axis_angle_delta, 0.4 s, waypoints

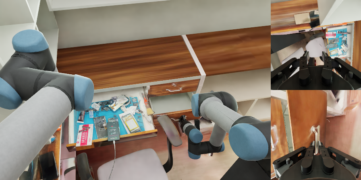R 554 -411 57, 77 -18 -61, -59 14 -79, 9. L 389 293 803, 0 0 -100, 94 -35 0, 42. Camera -119 229 1431, 59 -25 -77, -39 -92 0

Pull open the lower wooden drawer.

right position: -2.6 0.6 0.1; rotation: -0.82 0.19 0.54 0.7; gripper: 0.0
left position: 1.4 -1.5 -1.8; rotation: 0.00 0.00 1.00 17.3; gripper: 4.2
